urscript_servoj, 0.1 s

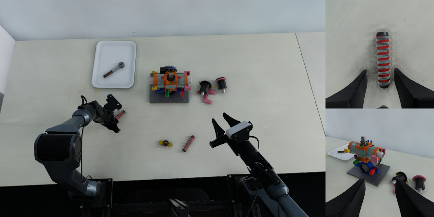R joints 18 46 -6 -29 -25 28, 231 -181 209, 88 41 -24, 43 -91 0, 41. L joints -5 102 -44 -22 27 64, 300 246 17, 18 -20 -96, -75 -66 0, 44. Camera -5 42 993, 34 -2 -94, -3 -100 1
servoj([0.3223, 0.7974, -0.1024, -0.5039, -0.4384, 0.4845]) # right
rq_move(149) # right
servoj([-0.0789, 1.7774, -0.7596, -0.3799, 0.4657, 1.1229]) # left
rq_move(142) # left

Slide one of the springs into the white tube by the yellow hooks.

rq_move(147) # right
servoj([-0.0812, 1.7783, -0.7464, -0.3761, 0.4646, 1.1178]) # left
rq_move(139) # left
